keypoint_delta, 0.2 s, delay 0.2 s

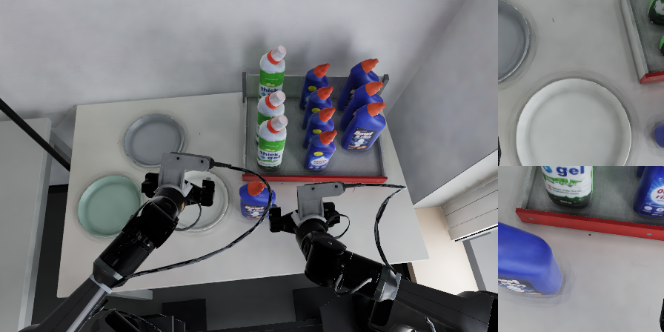R 105 761 217, -13 78 61, 99 7 12, 93. L -137 725 270, 8 77 64, 99 1 -14, 92. Camera 974, 0 92 39, 100 0 0

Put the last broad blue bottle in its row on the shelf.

R446522481505503508515489510 L462496516520482506514487521
